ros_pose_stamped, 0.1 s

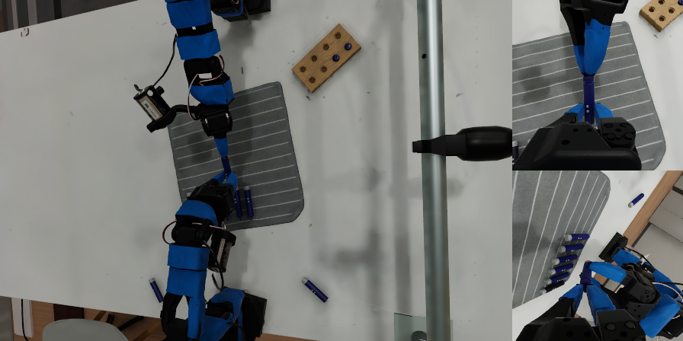R -7 -10 118, -1 87 -49, -55 41 73, 4. L -10 32 88, 0 -50 -87, -100 0 0, 11. Camera -263 -25 665, 34 7 -94, -94 -1 -34
right_pose: {position: {x: -0.0071, y: -0.0097, z: 0.1181}, orientation: {x: -0.250, y: 0.827, z: 0.484, w: 0.141}}
right_gripper: {position: 0.0045}
left_pose: {position: {x: -0.0099, y: 0.0317, z: 0.0885}, orientation: {x: 0.683, y: -0.683, z: 0.181, w: 0.183}}
left_gripper: {position: 0.0115}

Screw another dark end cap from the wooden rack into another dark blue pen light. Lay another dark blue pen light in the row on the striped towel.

right_pose: {position: {x: -0.0054, y: -0.0077, z: 0.1200}, orientation: {x: -0.189, y: 0.843, z: 0.492, w: 0.106}}
right_gripper: {position: 0.0000}
left_pose: {position: {x: -0.0100, y: 0.0303, z: 0.0907}, orientation: {x: 0.683, y: -0.683, z: 0.181, w: 0.183}}
left_gripper: {position: 0.0000}
